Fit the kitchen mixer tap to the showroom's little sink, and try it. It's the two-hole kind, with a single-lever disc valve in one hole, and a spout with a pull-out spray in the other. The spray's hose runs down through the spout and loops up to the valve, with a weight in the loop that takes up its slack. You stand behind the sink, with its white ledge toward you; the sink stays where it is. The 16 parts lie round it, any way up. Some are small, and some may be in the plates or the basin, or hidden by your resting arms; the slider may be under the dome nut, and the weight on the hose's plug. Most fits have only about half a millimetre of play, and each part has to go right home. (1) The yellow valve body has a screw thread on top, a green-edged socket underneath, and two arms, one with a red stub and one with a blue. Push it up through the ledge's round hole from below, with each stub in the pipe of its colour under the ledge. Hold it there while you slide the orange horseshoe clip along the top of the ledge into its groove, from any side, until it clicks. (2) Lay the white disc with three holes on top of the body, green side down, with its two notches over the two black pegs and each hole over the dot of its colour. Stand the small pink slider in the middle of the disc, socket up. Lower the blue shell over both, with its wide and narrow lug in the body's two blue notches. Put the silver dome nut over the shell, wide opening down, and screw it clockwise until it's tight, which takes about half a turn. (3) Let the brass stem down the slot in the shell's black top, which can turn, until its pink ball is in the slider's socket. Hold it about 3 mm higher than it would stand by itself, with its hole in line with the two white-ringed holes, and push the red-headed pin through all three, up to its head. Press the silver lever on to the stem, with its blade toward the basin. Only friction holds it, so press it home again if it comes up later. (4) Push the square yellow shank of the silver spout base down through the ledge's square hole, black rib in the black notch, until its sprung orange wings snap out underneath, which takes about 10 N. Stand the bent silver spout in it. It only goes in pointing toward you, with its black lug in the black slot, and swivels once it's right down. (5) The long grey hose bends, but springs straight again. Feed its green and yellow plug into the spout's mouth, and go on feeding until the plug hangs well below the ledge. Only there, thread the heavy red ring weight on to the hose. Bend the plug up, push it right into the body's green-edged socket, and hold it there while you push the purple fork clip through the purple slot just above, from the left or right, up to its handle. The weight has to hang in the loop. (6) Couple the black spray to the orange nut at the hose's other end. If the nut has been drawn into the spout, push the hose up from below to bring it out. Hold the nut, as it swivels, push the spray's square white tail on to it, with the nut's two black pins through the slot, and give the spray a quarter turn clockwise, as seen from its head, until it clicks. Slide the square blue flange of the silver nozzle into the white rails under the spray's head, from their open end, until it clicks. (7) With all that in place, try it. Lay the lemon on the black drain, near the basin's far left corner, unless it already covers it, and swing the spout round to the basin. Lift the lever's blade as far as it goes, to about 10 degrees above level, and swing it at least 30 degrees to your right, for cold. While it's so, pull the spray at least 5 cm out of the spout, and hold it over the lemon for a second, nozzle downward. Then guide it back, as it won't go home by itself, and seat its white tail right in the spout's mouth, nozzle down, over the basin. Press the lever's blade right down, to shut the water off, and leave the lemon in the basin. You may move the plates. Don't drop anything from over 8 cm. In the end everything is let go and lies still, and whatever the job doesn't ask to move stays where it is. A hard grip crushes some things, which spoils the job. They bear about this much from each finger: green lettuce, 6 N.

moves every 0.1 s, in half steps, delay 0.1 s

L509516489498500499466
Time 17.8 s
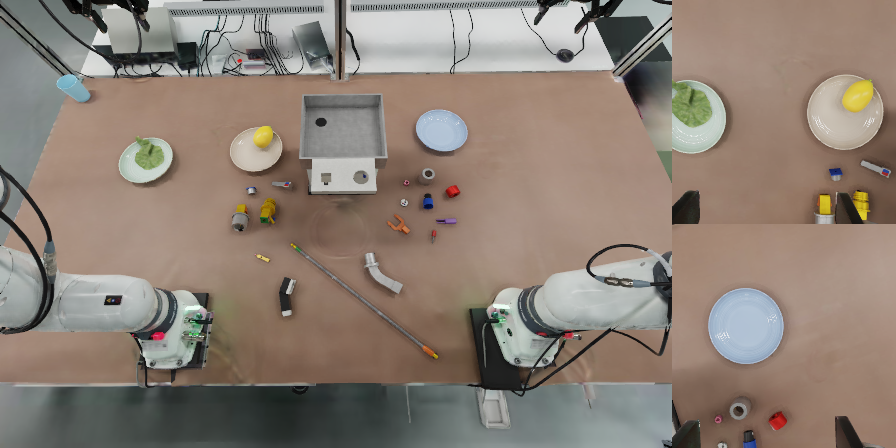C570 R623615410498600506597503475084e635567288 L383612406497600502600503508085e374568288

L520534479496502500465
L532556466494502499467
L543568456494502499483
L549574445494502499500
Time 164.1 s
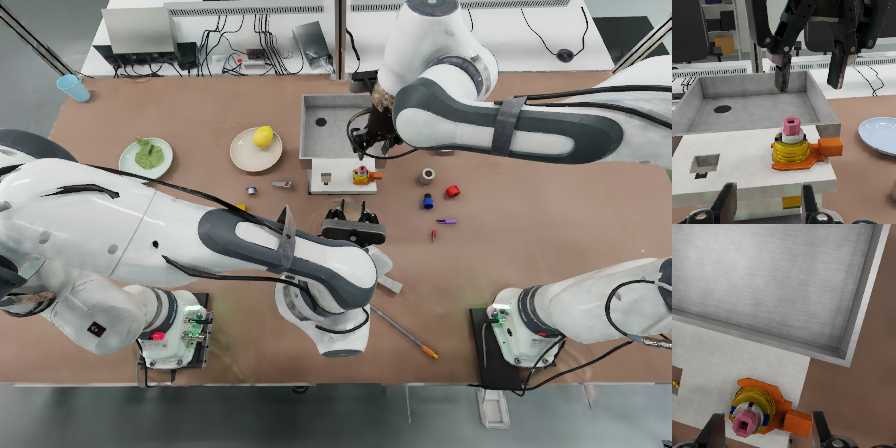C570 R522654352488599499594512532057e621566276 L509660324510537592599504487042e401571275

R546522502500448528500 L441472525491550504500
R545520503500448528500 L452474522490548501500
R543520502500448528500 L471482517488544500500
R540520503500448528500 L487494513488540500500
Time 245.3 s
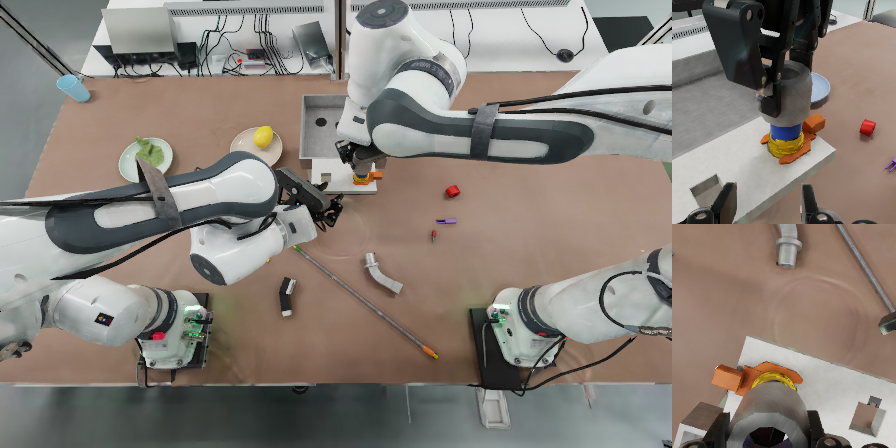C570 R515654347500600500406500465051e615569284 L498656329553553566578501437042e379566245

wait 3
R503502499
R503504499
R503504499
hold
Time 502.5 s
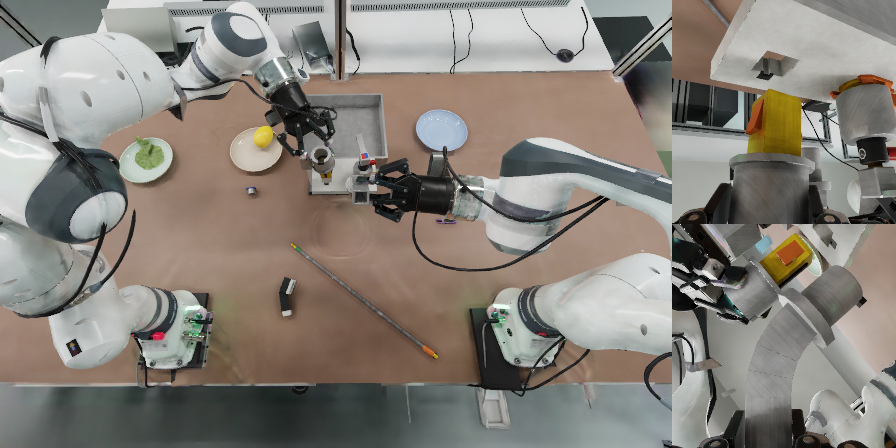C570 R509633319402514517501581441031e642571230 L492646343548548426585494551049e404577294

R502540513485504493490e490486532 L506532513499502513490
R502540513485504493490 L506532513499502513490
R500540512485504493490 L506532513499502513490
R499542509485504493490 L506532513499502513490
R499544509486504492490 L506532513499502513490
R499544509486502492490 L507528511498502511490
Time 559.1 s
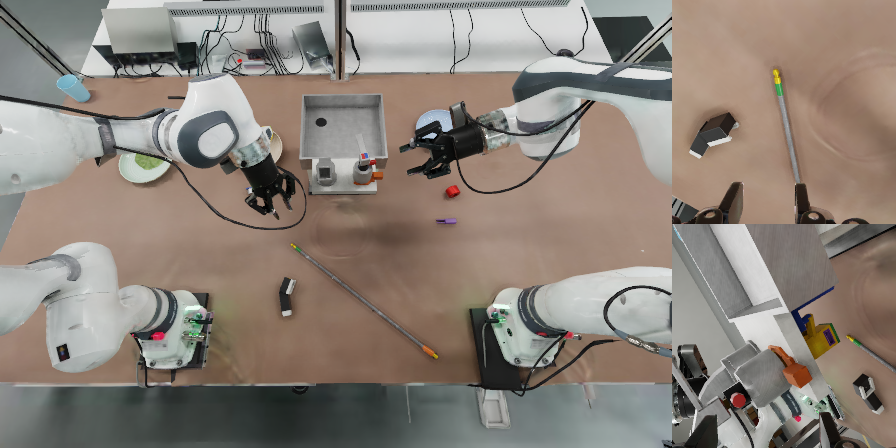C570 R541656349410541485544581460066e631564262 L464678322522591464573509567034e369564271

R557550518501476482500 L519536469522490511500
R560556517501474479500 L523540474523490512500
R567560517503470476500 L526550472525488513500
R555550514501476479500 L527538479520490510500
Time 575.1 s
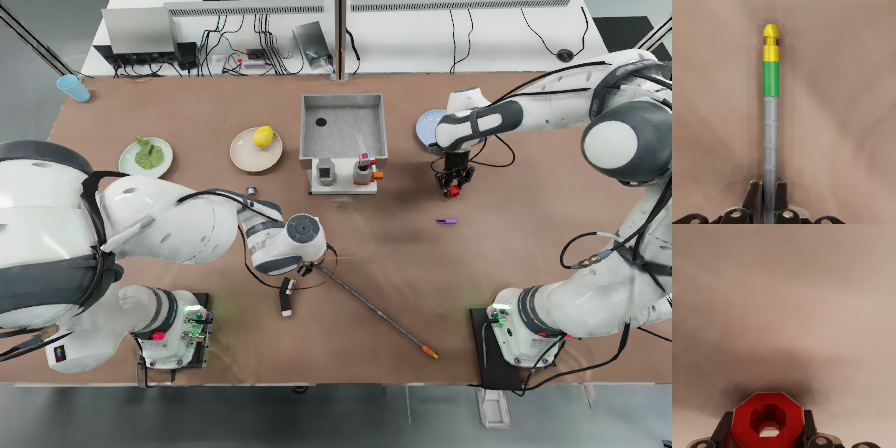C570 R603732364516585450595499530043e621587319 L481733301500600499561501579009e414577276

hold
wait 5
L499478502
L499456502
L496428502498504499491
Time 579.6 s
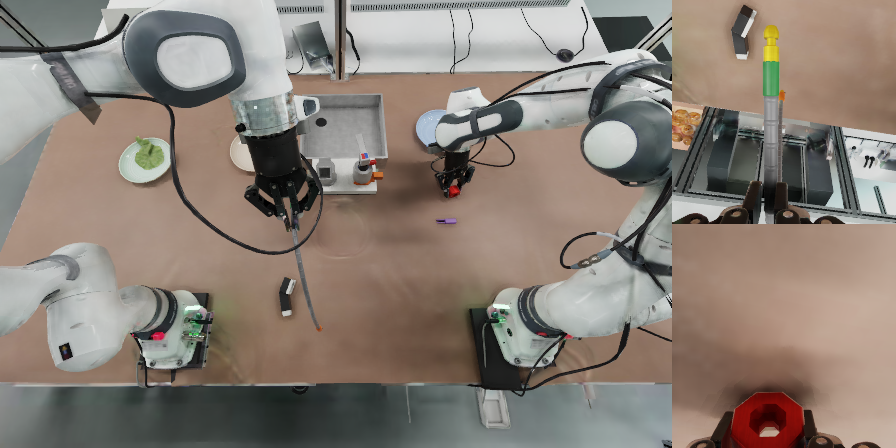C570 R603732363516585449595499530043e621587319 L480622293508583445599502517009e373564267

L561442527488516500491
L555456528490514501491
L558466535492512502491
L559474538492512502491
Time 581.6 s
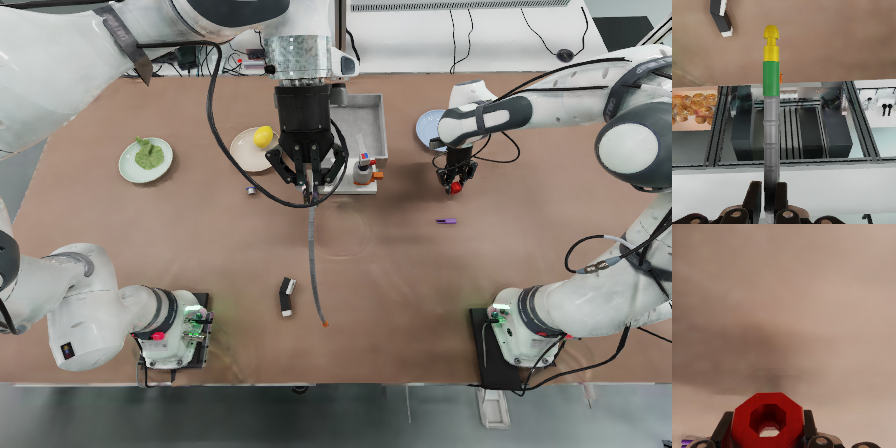C570 R602723363516586452595499530043e622582313 L489610299502575434600496498009e392568277

R427444463540500515490 L524522531502494508491
R433468464536502514490 L524522531502494508491
R427476458536502517490 L524522531502494508491
R422480463540504519490 L524522531502494508491
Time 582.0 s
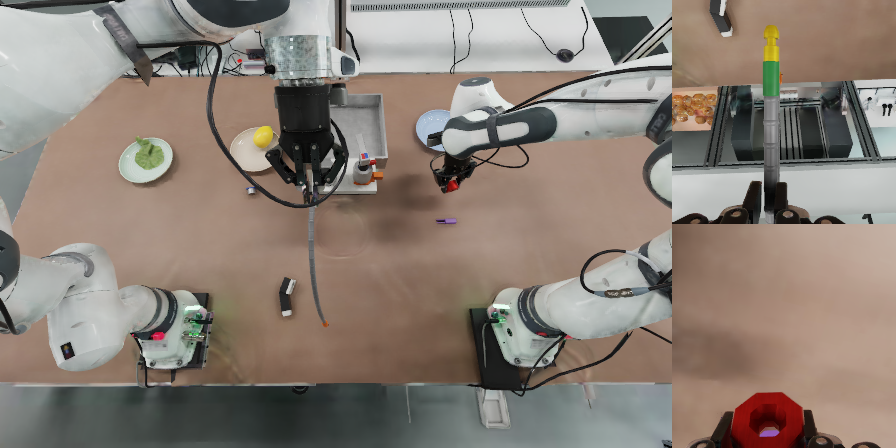C570 R593715359514594469595497532043e623573298 L489610299502575434600496498009e393568277

R436484475532504517490 L524522531503494507491
R429482474534504518490 L521520527503494507491
R421480476539504521490 L518516520503496507491
R432484485532504517490 L514510515503496507491
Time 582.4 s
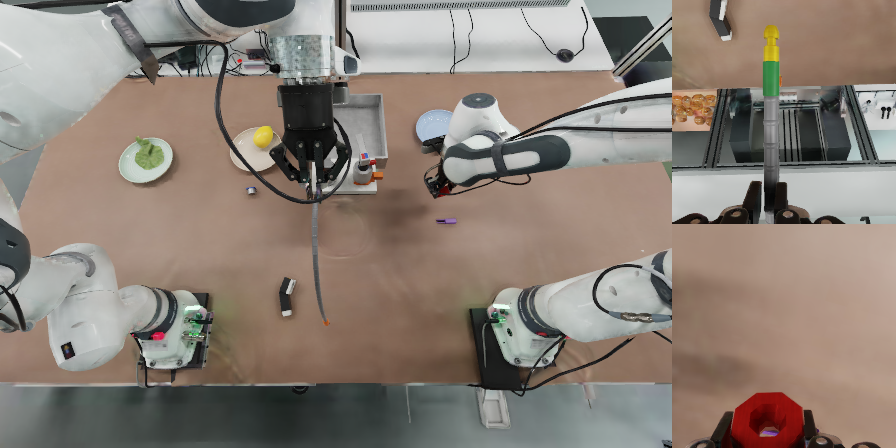C570 R584713354508599486595497532043e624568287 L491611301502575434600497499009e394568278

R431484479532502517490 L512508512501496505491
R435484484533502515490 L510508511501496505491
R436484490533502515490 L508508510501496505491
R454486496526500511490 L508508510501496505491
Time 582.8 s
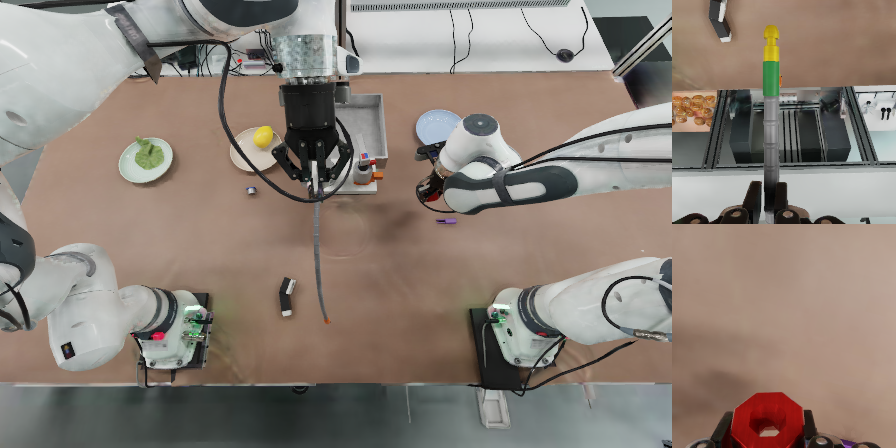C570 R574712350501600502595498531043e625566279 L491611301502575434600497499009e395569279

R460486497522500511490 L508508510501496505491
R465486504520500510490 L508508510501496505491
R463486508520500510490 L508508510501496505491
R464488506518500509490 L508508510
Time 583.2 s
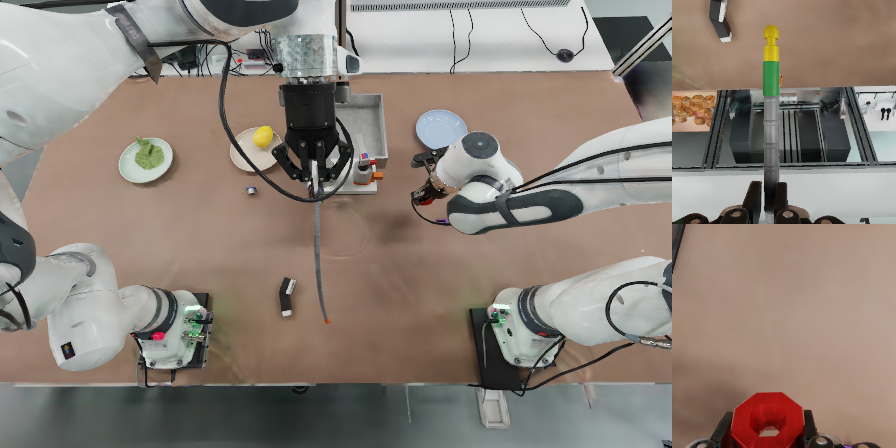C570 R569712348498599512595499531043e625566277 L491612302502575434600497500009e395569279

R466488505516500508490 L506506506
R468488507515500509490 L502504504
R469486509514500508490
R471486510514500508490
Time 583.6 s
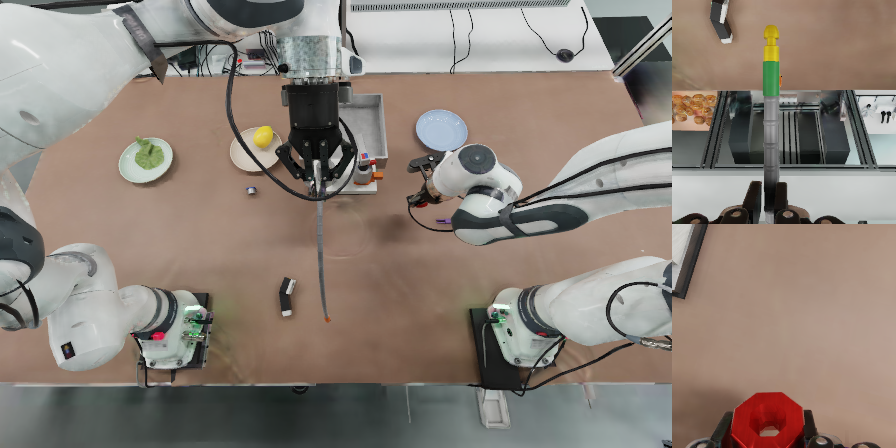C570 R566712346496598519595498531043e624566276 L492612302501575434600499501009e396569279

R476486513512500507490
R479488515509502508490
R484488516507500509490
R485488517505500508490
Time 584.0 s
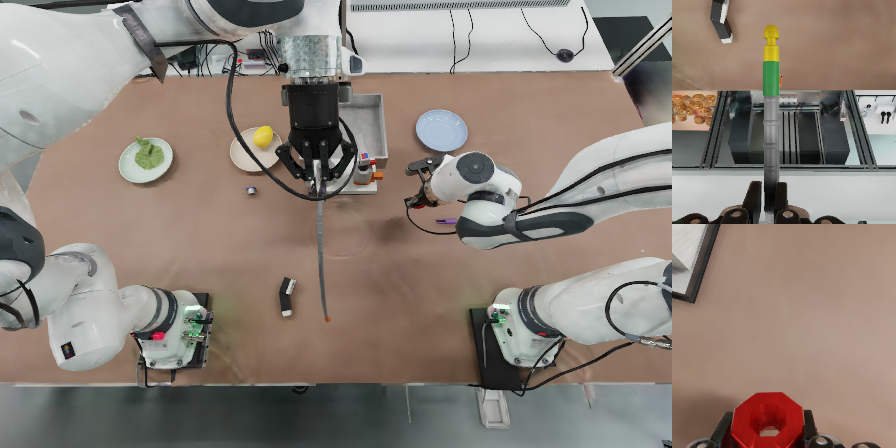C570 R564711346495597523595498531043e624566276 L492612302501575434600499501009e396569279

R485488517503500507490
R486488515504500505490
R485488517504500505490
R485488517504500505490
R487488518503500507490
R487488518503500507490
R487488518503500507490
R485488517503500507490
R485488517503500507490
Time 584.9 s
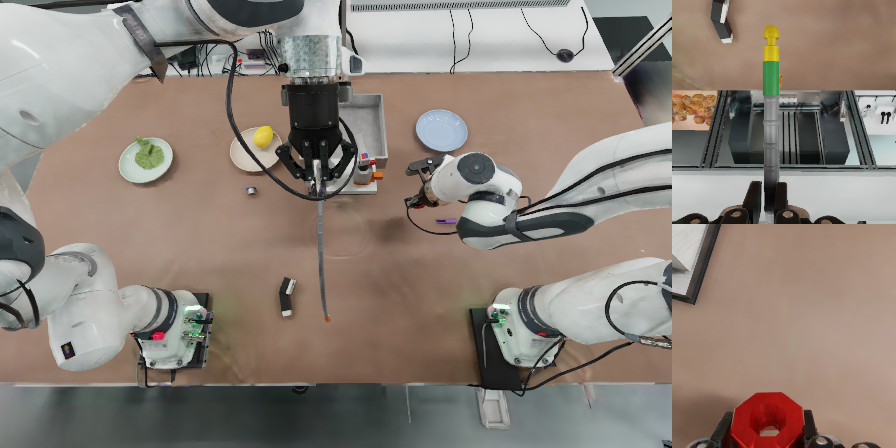C570 R564711346495597523595498530043e624566276 L492612302501575434600499501009e396569279

R489490514
R490490513
R490490513
R490492513
R490492513
R490492513
R488492512
R488492512
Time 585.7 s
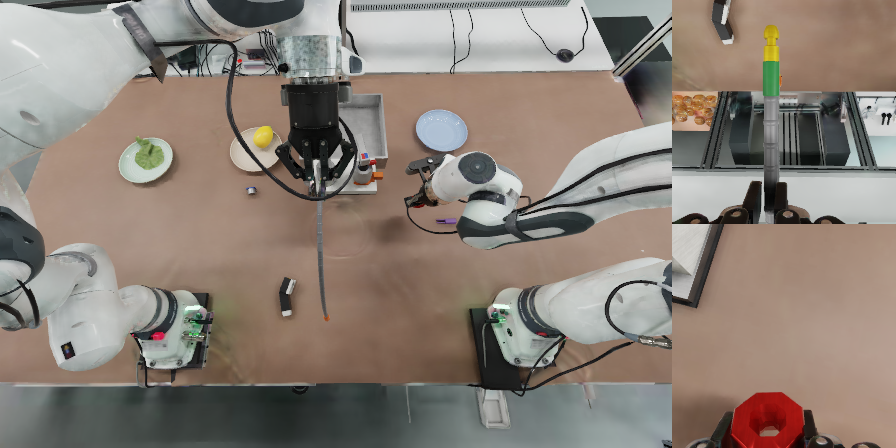C570 R563711347494597523595499530043e624566276 L492613303501575434600499501009e396569279

R491492511
R492494509
R492494509
R492494509
R492494509
R464496502516498508490
R435498491531498511490
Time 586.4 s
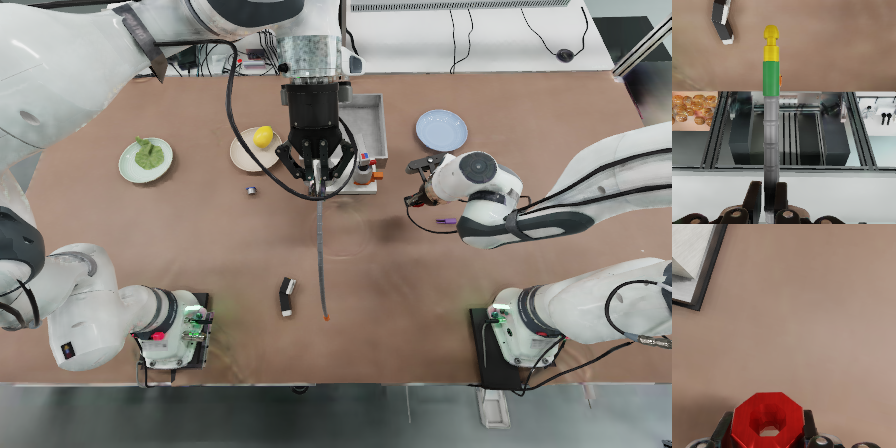C570 R563711347493597524595499531043e624566276 L492613303501576434600499501009e396569279

R436502490531500511490
R428508485532502512490e478512540
R427512489528500515490
R416518489533500515490e463516550
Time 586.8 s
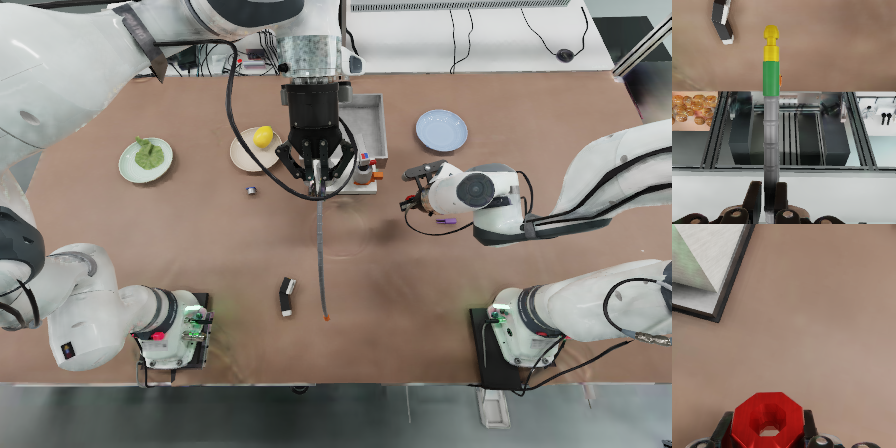C570 R558709345490593537595498531043e624566277 L492613303501576434600499501009e396569279

R424518499528500512490
R432516504520500510490
R417520499526500511490
R407524496534500513490
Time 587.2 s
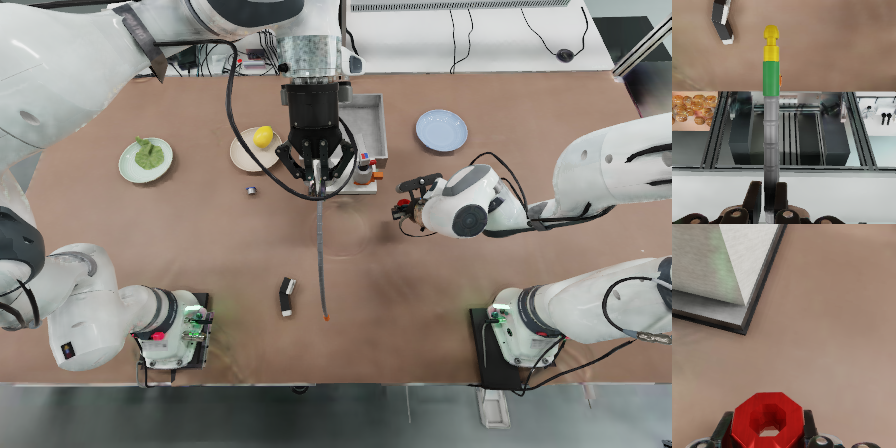C570 R551711343485586548595499531043e621567280 L492613303501576434600499501009e396569279

R417522495529500513490
R405528487531498514490
R400532489536498514490
R415528493529498513490
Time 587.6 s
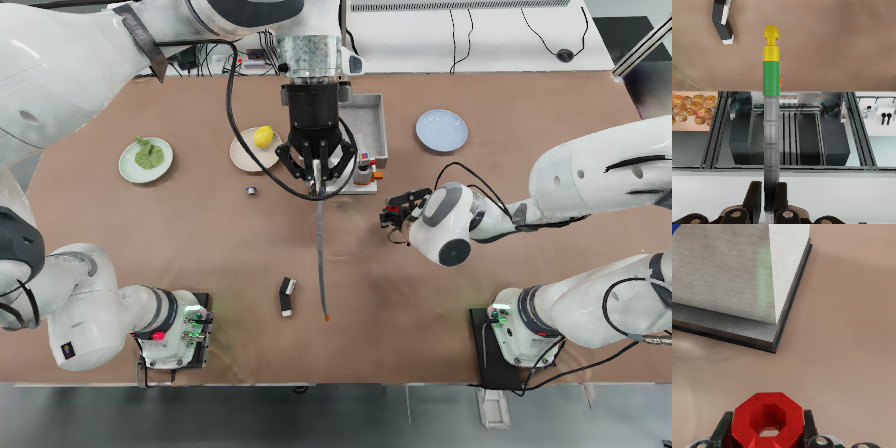C570 R541712341481575563595498530043e615569283 L492613303501576434600499501009e396569279

R417534487527498514490
R424536491523498512490
R439530496518498509490
R442532496515498509490
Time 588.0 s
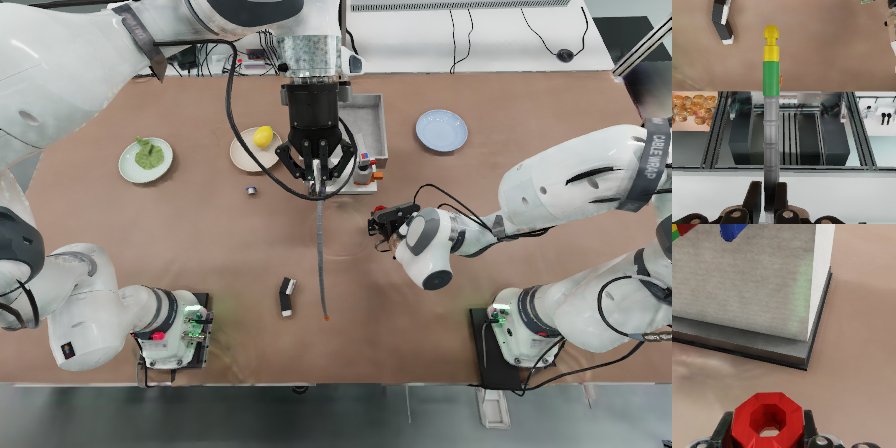C570 R532715339478564573595498530043e608573287 L492612303501576434600499501009e396569279

R446530496515498509490e452544553
R457526498512498507490e462538547
R459528494510498506490
R463528499509498505490
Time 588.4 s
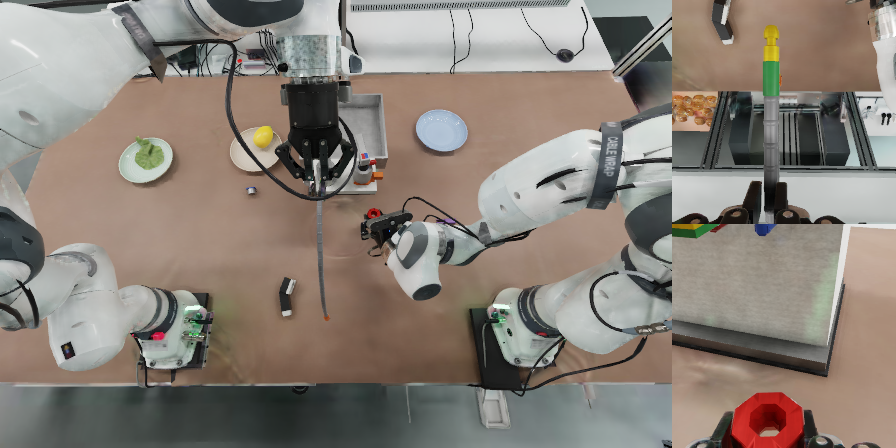C570 R527717339476558578595498531043e603577292 L492612303501576435600499501009e396569279

R468524502508498507490
R469524500508498507490
R471524499509498505490
R471522494509498505490e475536538
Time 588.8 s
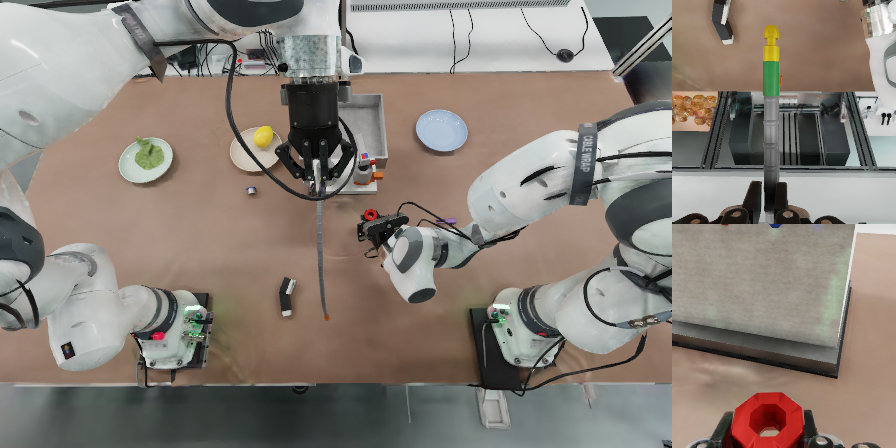C570 R525719339475555580595499531043e600580295 L492612303501576435600499501009e396569279

R470520491507498504490e476536539
R474520493504498505490
R478522498
R483520501502500504490
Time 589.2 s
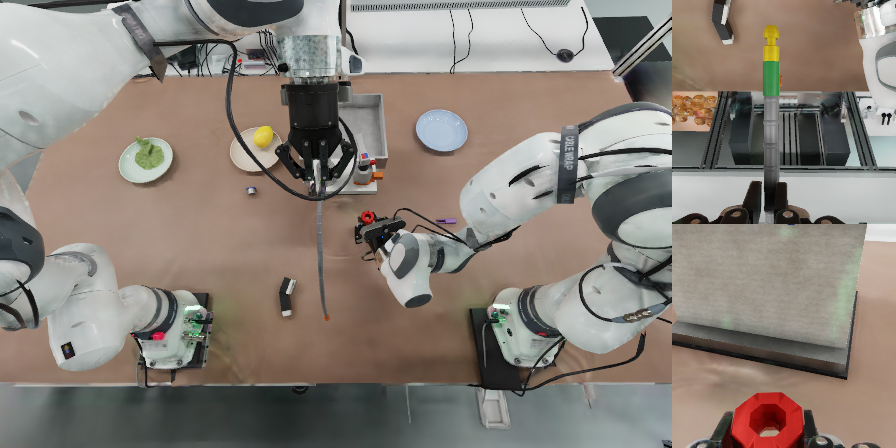C570 R522720338474552581595498532043e598582298 L492612303501576435600499501009e396569279

R483516501
R484514500e490526532
R485514498e491524530
R487514499
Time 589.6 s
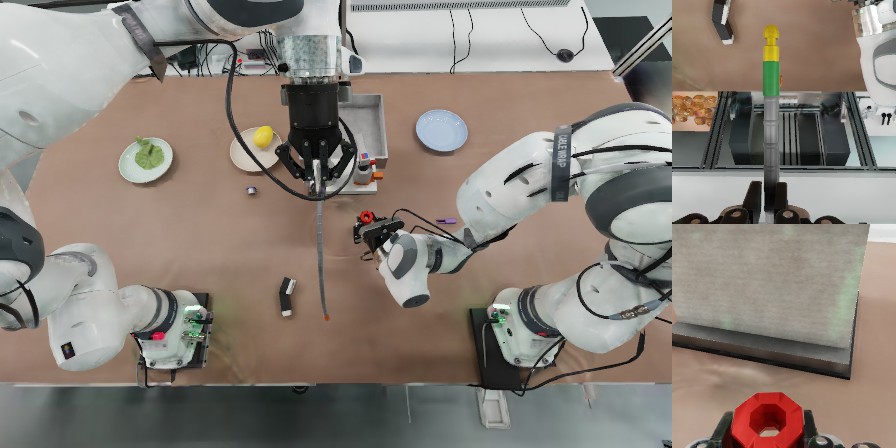C570 R522720338474551582595499531043e597583299 L492612303501576435600499501009e396569279

R488516500
R488514500
R489512498
R489512498
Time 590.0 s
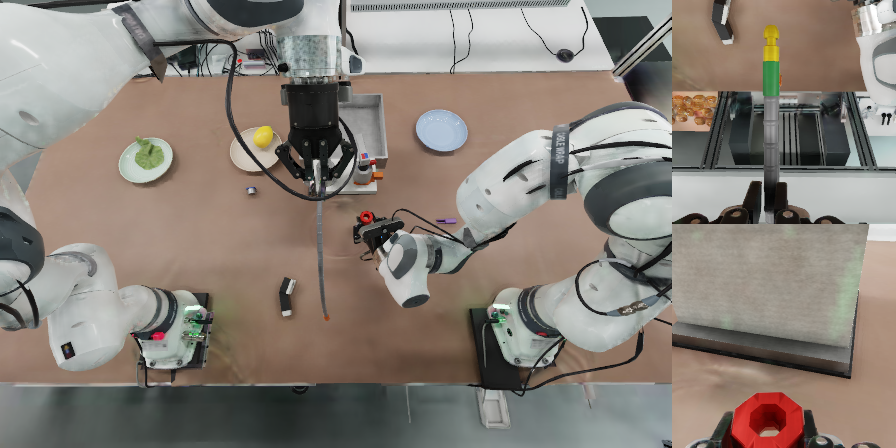C570 R522721338474551582595499531043e597584301 L492612303501576435600499501009e396569279

R489512498
R489512498
R489512498
R491512499
R493512500
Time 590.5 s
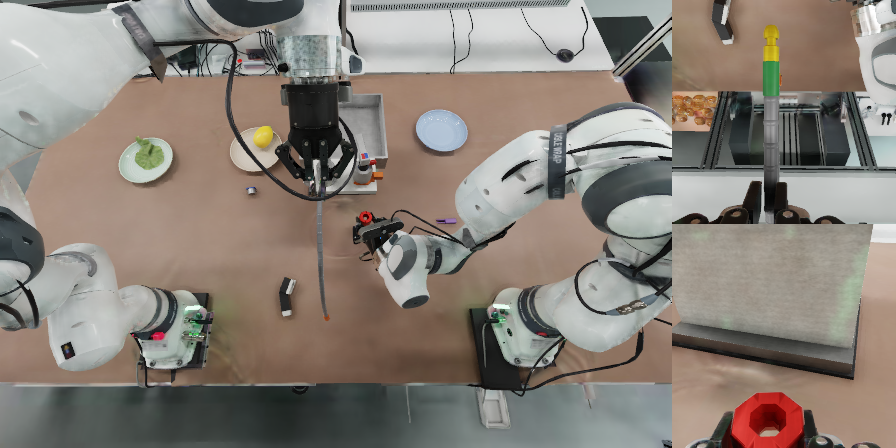C570 R521721338473550582595499532043e597585301 L492612303501576435600499501009e396569279

R496508500
hold
hold
hold
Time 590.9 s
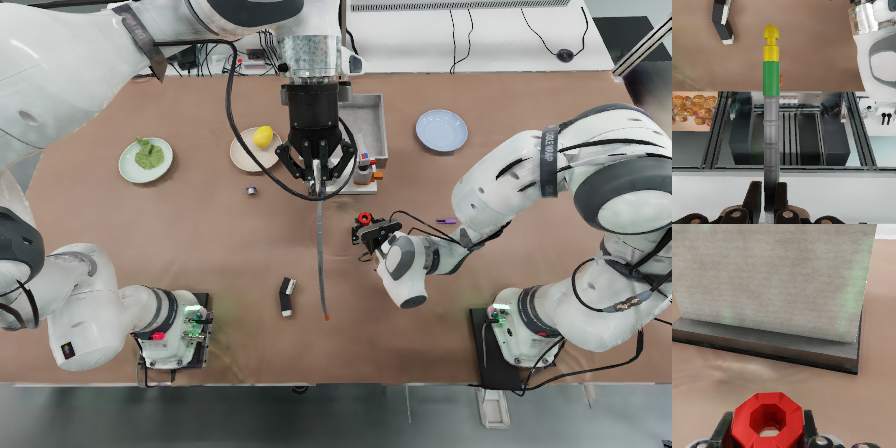C570 R520723338473551582595499531043e596586303 L492612303501576435600499501009e396569279

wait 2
L501500505
L503500511
L503510523
L502518532
L503528542
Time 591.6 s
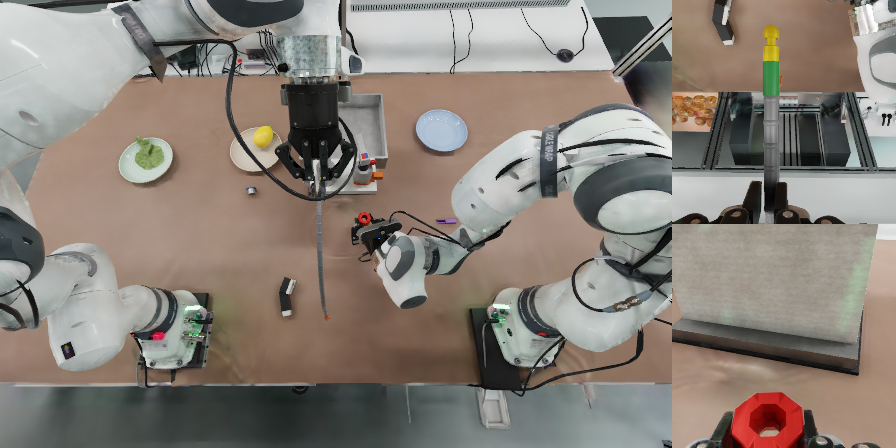C570 R520723338473551582595500532043e596586303 L492613303501576435600500501009e397569280

L505534550
L508540554
L510542553
L510540553
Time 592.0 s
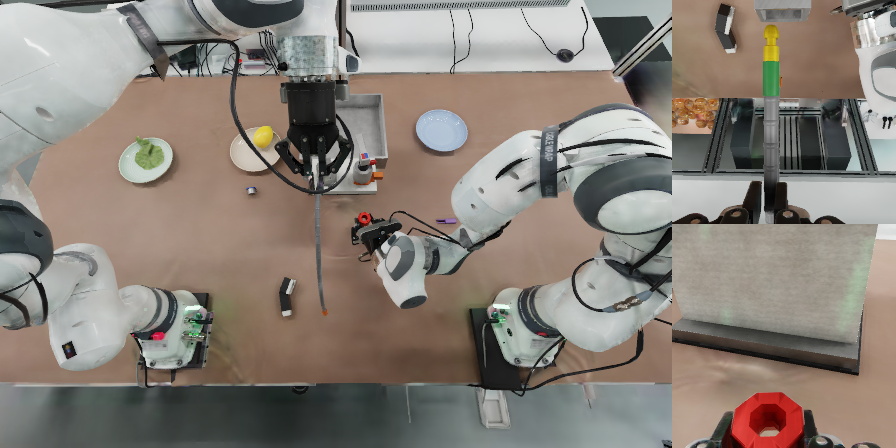C570 R520723338473551582595500531043e596586303 L491616307501576435600500501009e398570281

L512540554
L514538555
L514538555
L515538556
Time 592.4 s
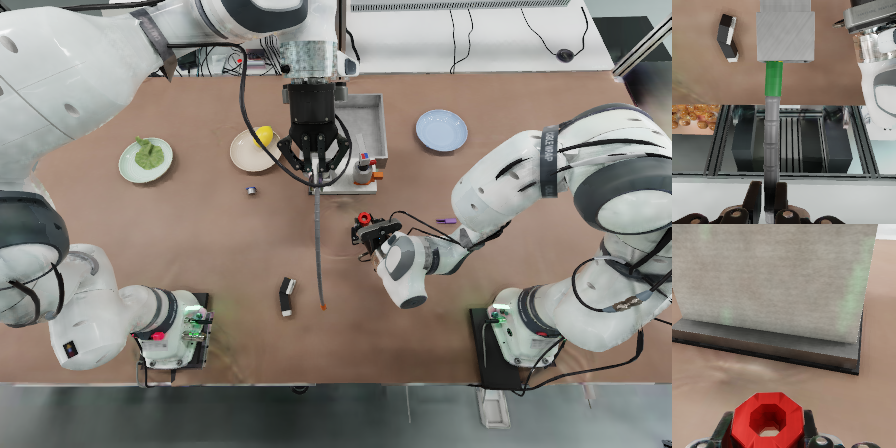C570 R520723338473551582595500531043e596586303 L490621312500575434600500501009e400571283

L514538558
L515536556
L516532554
L516526547
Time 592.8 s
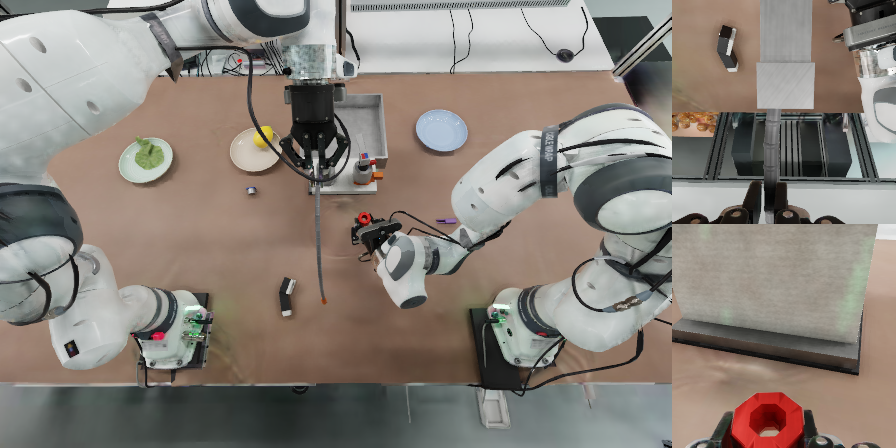C570 R520723338473551582595500531043e596586303 L490626317501575434600500501009e401573285

L515522544
L516520543
L516516540
L516516540
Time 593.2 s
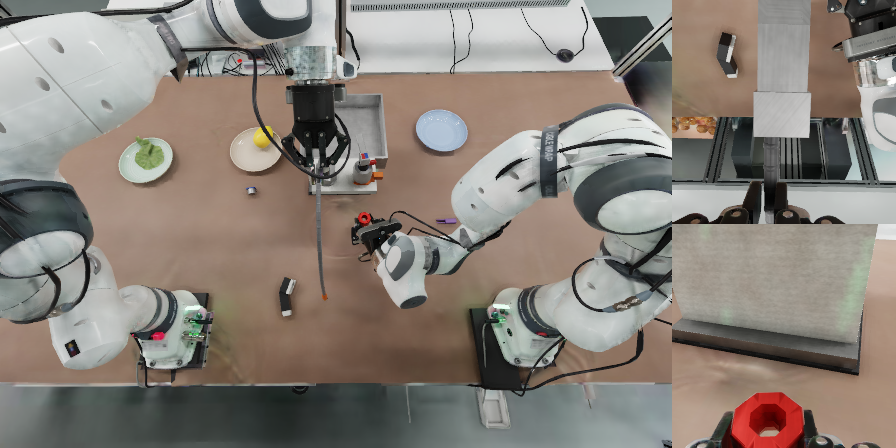C570 R520723338473551582595500531043e596586303 L490629319501575433600500501009e403573286

L514516539
L514516539
L513516536
L514514534
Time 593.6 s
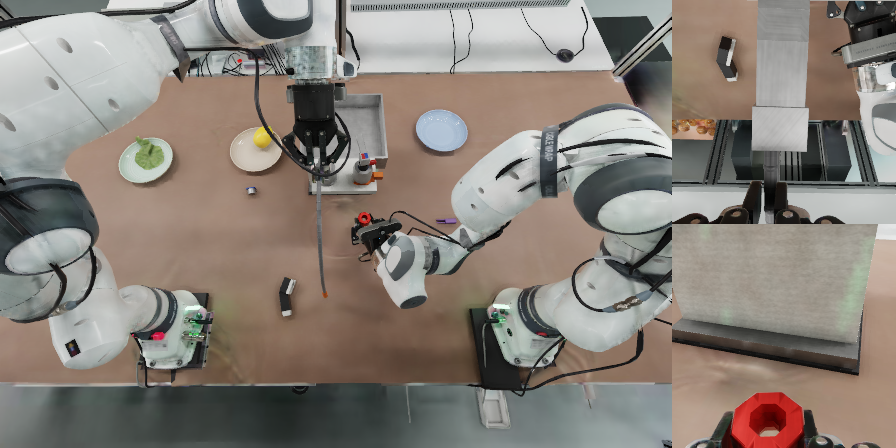C570 R520723338473551582595500531043e596586303 L490630321501575434600500501009e403574287

L514514534
L514512532
L515510530
L513510529
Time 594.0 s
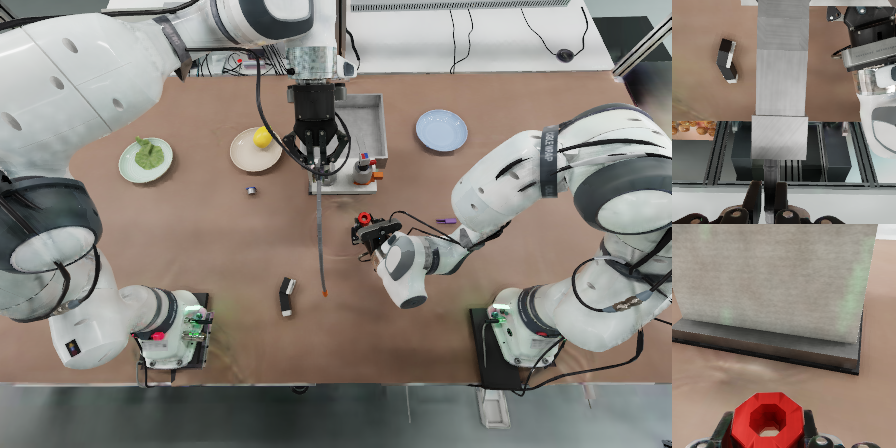C570 R520723338473551582595500531043e596586303 L490631322501575434600500501009e404575288

L513508529
L513508529
L513508529
L513508529
L513508529
L513508524
L511506516
L508502507
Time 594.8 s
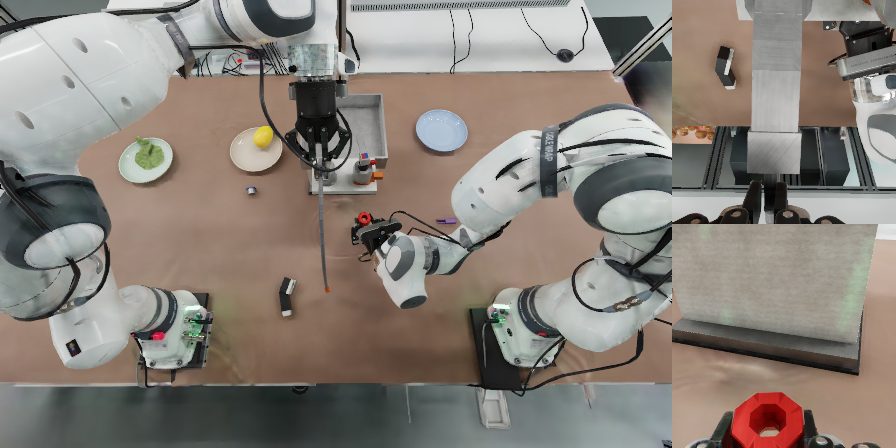C570 R520723338473551582595500531043e596586303 L491632325501576434600500501009e405576289

L504498500
L501494498
L499494497
L498496496
